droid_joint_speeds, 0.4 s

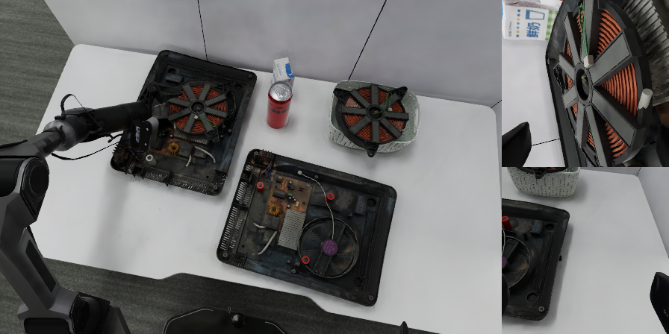R joints 2 0 -30 -6 65 -4, 100 -325 245, 86 -6 -50, 0 -99 13, 100. L joints 15 122 -68 89 -45 35, 490 252 82, 61 -59 -53, -45 30 -84, 91. Camera 98 -27 859, 34 7 -94, 20 -98 0

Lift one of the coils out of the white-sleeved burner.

[0.00, 0.00, 0.00, 0.00, 0.00, 0.00, 0.00, 0.01, -0.04, -0.02, 0.02, -0.05, -0.03, 0.44]
